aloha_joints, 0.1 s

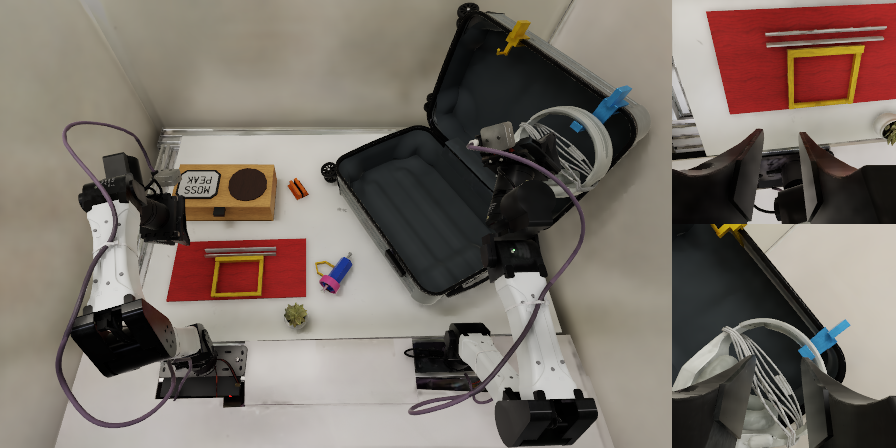R joints 0 48 53 12 21 -56, 301 -387 450, 90 -34 28, -43 -52 74, 41. L joints 18 75 76 -73 13 14, 235 348 201, 35 -12 -93, 0 -99 13, 31. Camera -180 5 950, 52 -2 -86, -2 -100 2
[0.309, 1.314, 1.323, -1.276, 0.223, 0.249, 0.36, 0.005, 0.846, 0.929, 0.210, 0.361, -0.980, 0.47]

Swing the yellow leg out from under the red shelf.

[0.251, 1.418, 1.306, -1.283, 0.153, 0.171, 0.37, 0.059, 0.882, 0.999, 0.135, 0.265, -0.885, 0.49]
